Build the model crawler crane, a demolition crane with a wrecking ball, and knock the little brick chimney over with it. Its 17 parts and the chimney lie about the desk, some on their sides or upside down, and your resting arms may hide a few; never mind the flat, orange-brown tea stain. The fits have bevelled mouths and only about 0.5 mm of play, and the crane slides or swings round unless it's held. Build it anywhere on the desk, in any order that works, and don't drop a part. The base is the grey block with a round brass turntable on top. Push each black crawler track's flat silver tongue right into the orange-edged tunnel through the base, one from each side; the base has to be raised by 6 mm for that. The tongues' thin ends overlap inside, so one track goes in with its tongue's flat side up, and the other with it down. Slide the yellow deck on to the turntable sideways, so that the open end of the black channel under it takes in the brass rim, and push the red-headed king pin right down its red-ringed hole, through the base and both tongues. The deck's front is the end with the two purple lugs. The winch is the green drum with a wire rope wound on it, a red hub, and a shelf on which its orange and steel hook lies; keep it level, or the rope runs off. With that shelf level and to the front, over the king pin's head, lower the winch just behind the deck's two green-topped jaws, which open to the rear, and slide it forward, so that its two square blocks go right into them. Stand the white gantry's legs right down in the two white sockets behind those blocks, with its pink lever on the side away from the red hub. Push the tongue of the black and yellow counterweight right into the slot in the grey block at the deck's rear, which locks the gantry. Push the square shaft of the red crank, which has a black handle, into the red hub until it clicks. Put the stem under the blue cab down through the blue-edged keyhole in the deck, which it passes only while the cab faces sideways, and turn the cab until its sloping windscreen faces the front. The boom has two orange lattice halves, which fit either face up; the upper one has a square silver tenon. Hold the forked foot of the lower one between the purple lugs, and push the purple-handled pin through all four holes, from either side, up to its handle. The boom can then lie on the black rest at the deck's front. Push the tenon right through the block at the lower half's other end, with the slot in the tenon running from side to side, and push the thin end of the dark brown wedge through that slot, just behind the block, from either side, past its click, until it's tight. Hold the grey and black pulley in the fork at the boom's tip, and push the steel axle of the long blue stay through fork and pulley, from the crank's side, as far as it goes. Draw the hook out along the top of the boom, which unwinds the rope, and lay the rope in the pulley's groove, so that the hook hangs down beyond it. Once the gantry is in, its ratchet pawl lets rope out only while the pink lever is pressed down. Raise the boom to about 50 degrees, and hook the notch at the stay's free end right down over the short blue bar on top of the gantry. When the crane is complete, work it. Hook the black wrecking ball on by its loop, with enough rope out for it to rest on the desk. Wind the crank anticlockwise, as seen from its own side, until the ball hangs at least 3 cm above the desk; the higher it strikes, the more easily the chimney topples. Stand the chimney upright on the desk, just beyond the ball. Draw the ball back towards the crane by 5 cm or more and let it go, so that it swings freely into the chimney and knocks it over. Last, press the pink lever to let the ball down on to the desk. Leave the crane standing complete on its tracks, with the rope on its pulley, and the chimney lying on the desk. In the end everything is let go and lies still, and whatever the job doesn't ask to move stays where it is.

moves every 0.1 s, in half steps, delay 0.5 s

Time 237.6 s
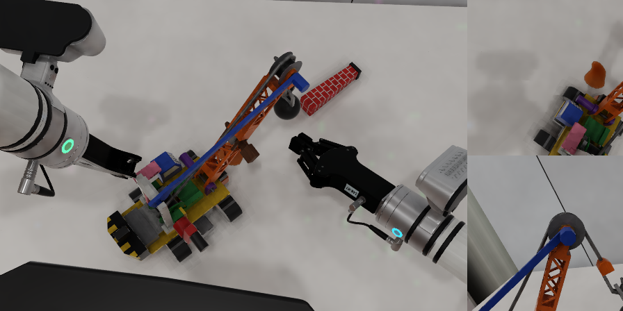C568 R519654320428522566567546558008e588600226 L466639307511599509598490485000e406566278

L500544496e502510498
L502520500
L498508500
hold
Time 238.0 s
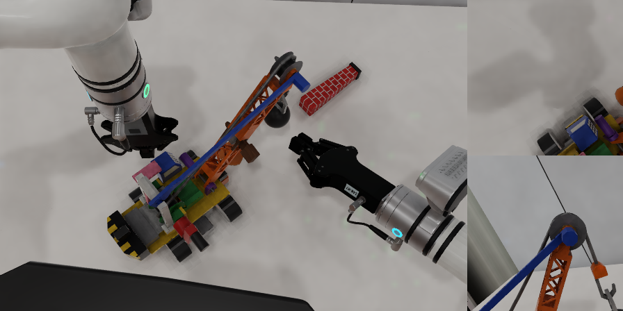C568 R519654320428522566567546558008e588600226 L471651312500600500600500505000e425565285

hold
hold
L498504502
L498508500
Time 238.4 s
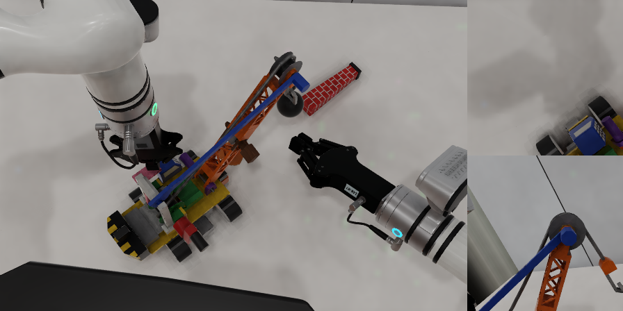C568 R519654320428522566567546558008e588600226 L471657311500600499600500505000e426567285

L500510500
L502510500
L502508500
L500508498
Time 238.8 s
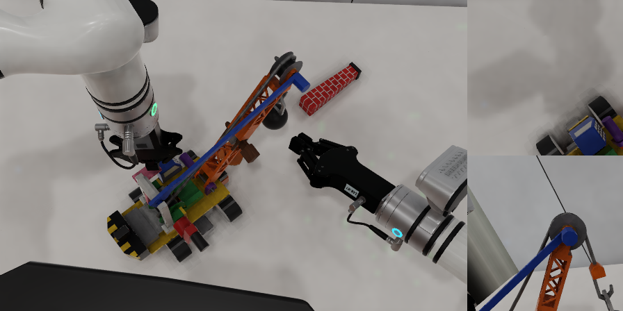C568 R519654320428522566567546558008e588600226 L471657312500600500600500505000e426568285

L500508500
L500510500
L500506500
hold
